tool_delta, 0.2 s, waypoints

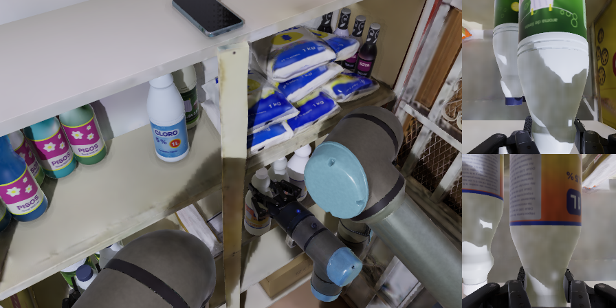R 73 836 652, -57 7 82, -82 0 -58, 43. L -294 784 371, -51 17 84, -85 0 -52, 48. Camera 712, 0 74 67, 100 0 0

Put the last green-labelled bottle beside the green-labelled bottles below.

R504499508500500500461 L512505512499500500461
